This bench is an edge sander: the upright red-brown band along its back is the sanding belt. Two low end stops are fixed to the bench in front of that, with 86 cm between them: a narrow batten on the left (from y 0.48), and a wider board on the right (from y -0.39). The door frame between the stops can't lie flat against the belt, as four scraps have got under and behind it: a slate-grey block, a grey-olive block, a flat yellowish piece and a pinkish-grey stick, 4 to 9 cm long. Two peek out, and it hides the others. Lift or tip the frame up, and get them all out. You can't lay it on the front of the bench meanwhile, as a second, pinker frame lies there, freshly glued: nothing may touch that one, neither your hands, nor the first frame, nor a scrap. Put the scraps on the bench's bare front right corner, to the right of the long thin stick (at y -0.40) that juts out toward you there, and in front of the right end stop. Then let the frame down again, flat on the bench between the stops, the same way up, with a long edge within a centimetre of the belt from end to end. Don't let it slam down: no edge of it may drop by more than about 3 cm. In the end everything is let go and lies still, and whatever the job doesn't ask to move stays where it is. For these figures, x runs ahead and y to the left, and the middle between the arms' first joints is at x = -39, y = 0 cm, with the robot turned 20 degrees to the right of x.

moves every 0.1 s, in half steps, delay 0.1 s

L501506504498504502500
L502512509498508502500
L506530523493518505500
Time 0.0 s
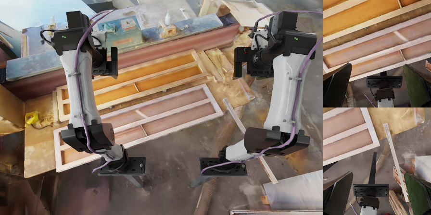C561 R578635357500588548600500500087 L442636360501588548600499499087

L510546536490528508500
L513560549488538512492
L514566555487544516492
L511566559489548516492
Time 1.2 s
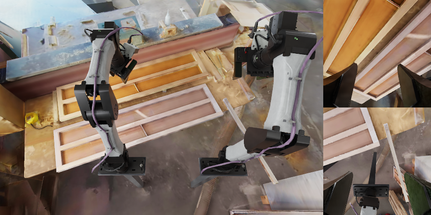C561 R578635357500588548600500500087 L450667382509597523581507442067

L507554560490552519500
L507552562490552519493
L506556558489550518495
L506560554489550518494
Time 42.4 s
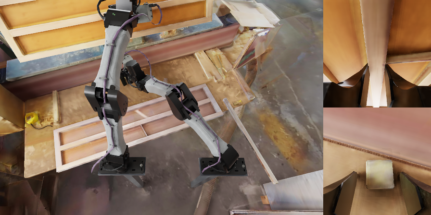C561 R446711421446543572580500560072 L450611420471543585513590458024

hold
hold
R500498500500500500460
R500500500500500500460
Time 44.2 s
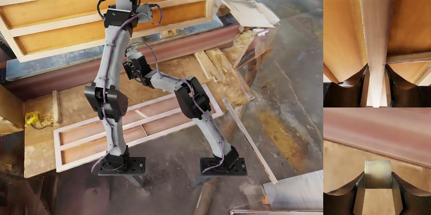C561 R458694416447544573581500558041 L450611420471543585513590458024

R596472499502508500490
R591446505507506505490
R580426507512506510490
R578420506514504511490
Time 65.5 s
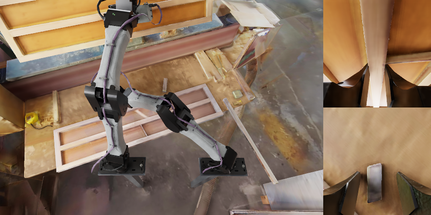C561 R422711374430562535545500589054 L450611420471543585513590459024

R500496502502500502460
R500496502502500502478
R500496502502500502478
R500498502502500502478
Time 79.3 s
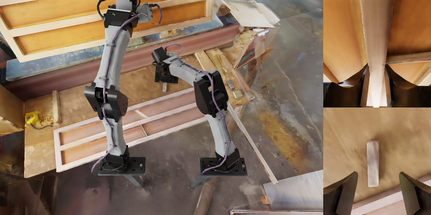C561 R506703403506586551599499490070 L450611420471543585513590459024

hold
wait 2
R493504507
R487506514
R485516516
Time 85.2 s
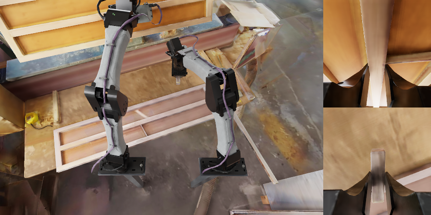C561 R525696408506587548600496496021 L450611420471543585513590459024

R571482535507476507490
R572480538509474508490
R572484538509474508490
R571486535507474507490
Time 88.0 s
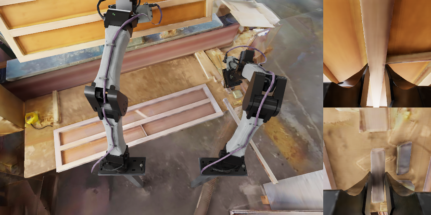C561 R589705397489587548596498527021 L450611420471543585513590459024

R493542505502494509490
R493548503502494509490
R493542505502494509490
R493538503501494508490
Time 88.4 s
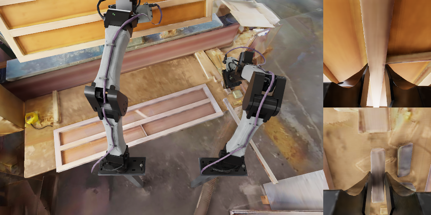C561 R589707397489587548596497527021 L450611420471543585513590459024

R493532505501494508490
R493530505501494508490
R493528505502494509490
R495528503502494509490
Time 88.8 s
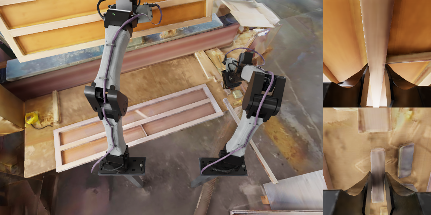C561 R589708398488587549596498527021 L450611420471543585513590459024

R496524501501494506490
R498516500
R500506500
hold
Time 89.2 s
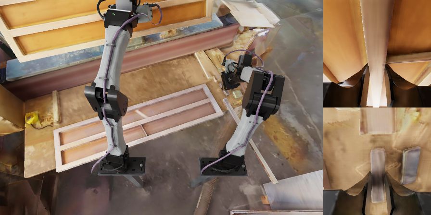C561 R589711398485586548596500530021 L450611420471543585513590459024

hold
hold
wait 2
R500502498500502500514 L501510492496500499490
R500502498500502500513 L503520486492500497490
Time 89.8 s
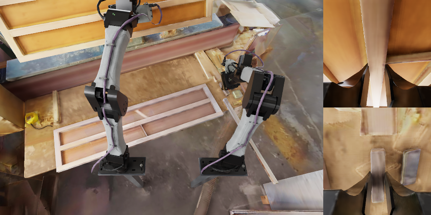C561 R588711398484586549595500530021 L450611420471543585513590459024

R500500498500500500512 L504544466483500495490
L506564448473498491490
R502496502 L506556444474500489490
R502488502 L510552435472500487490
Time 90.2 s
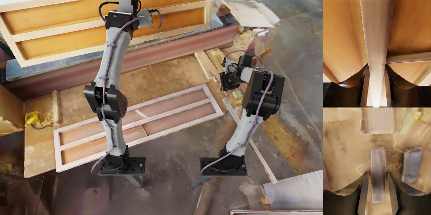C561 R588712398484586549595501530033 L449619417471552580514585450024

R500478502 L515554428472502485490
R500472502 L516560422470502484490
R502446502 L516572415464500483490
R502420502 L516580415460500485490
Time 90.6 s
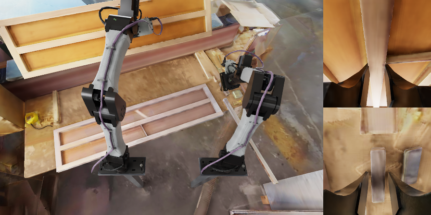C561 R588712397484586548595501530033 L450625411474561575518579442024

R502402502 L515584419460500485490
R503384492502500498511 L513592419458500486490
R504372476502500498511 L513596419454500485490
R506374469502500498507 L513592421456500486490
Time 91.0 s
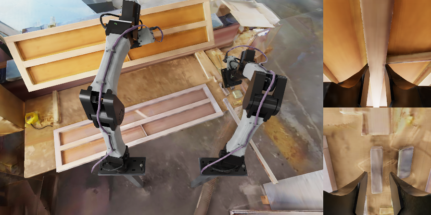C561 R589704398484586548595501530040 L452636403478572566523569432024

R510378455502500500521 L512594425454500485490
R512388445500498500521 L510600427452500485490
R511396439498498500513 L509598428452498487490
R507398438500496500518 L509606428448498486490
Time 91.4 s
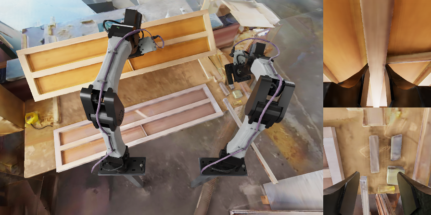C561 R593689392485586549596500528064 L455648398485583554526556422024

R505396440500496500518 L506616426444498486490
R502402443502496500511 L503622427441498487490
R500416453502496500507 L501636431437496488490
R495430460502496500506 L498646435433496490490
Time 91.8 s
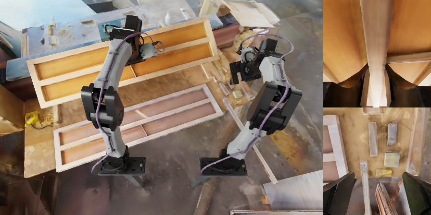C561 R595680387486586549596500528082 L456655395490588547528548417024

R492442466 L497648436433496490490
R493450474 L494652442431498489490
R491452480 L491648448433498488490
R492454486 L491638451437498488490
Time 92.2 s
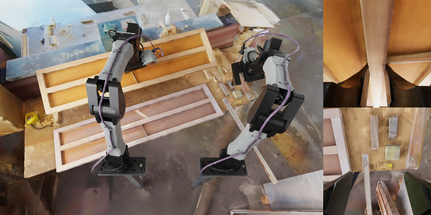C561 R596677383485587547596501529087 L456670396493594533531533411024

R492454490 L492622454441500489490
R492454490506498499500 L496600455447502490490
R494454491506498499500 L499578453453502489490
R493460493506498499500 L501564451455502490490
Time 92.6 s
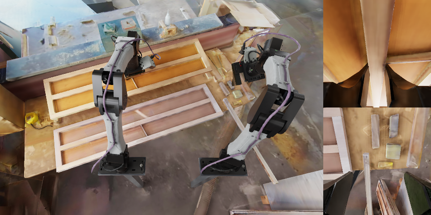C561 R595674383485587548596501529087 L454686398496598520533520408024

R495476495 L500556447457502490490
R497494495 L499554441455502492490
R498506498 L500550433455502492490
R500508500 L499550429452502493490
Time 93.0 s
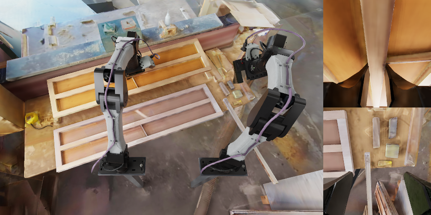C561 R595670382484586549596500530087 L454688402498598520533520408024

R502506502 L499552427452502493490
R502506502 L499554427452500493490
R502506502 L500556425450500493490
R502506502 L500552423450500493490
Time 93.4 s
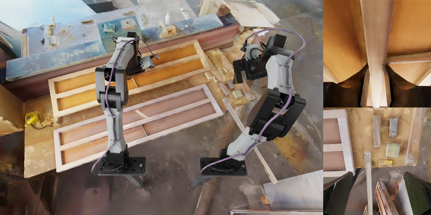C561 R594670382484586549596500530087 L454690403498598519533518407024

R502506502 L500544421452500493490
R502506502 L499538416454500494490
R502506502 L499534416454500494490
R502506502 L499534416454500494490
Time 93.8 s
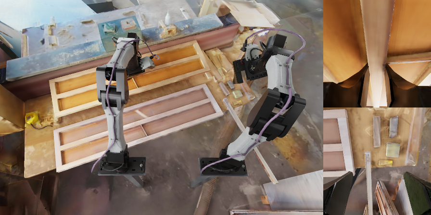C561 R594670382484586549596500530087 L454692404498598518533518407024

R502506502 L499534416454500494490
R502506502 L500532414454500494490
R502506502 L501524417458500496490
R502504502 L500514421462502499490
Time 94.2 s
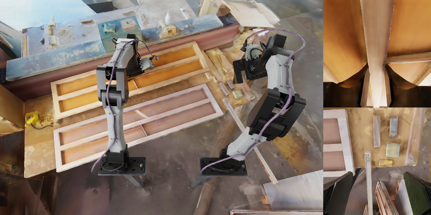C561 R594671382484586549596501530087 L454696402501599513533512406024

L499502431469502500490
L499498439473502501490
L498498447477500502490
L499498453479500502490
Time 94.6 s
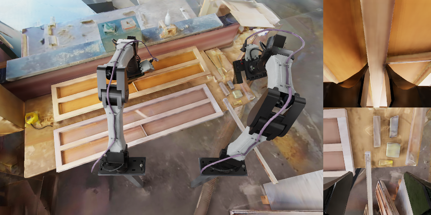C561 R595671382484586549596501530087 L454697399501600506533506406024

L497498459484500501490
L498498467486500501490
L498498475490500500490
L499498484494500501490
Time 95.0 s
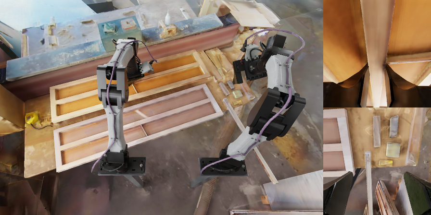C561 R595671382484586549596501530087 L454697395501600501533501405024

L500498490
L501498496
hold
hold
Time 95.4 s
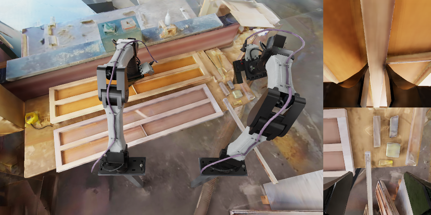C561 R595671382484586549596501530087 L454696394501600499533499405024

L501506506
L501516514
L502530531502498500490
L503544547
L502558553504498501490
L503562549
L502544535
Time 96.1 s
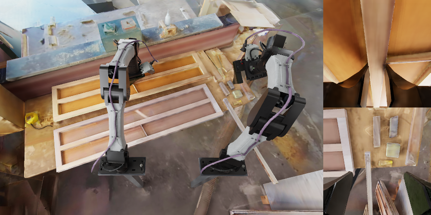C561 R595671382484586549596501530087 L454703399501600499533498405024

L499538536506498501490
L497534536508498499490
L495530536508498499490
L496536532506498501490
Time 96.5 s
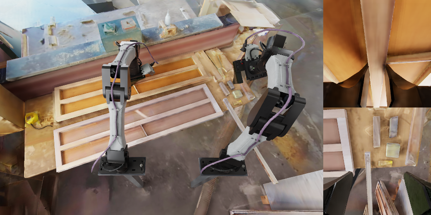C561 R595671382484586549596501530087 L454706401501600499533499405024

L495536528
L493534525506498501490
L493530525506498501490
L494530523506498501490
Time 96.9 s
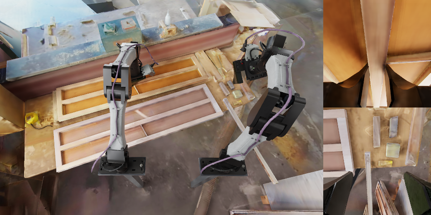C561 R595671382484586549596501530087 L454709403501600499533499405024

L492534521
L492536519
L492532519
L491528515
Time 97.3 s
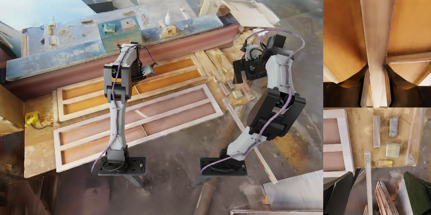C561 R595671382484586549596501530087 L454711404501600500533500405024

L492526513
L492524511
L492524511
L492524513
L494522511
L494522509
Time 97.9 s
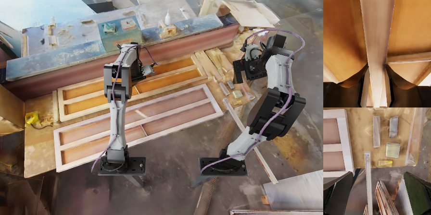C561 R595671382484586549596501530087 L454711404501600501533500406024

L495520507
L495520505
L495520503
L493518505
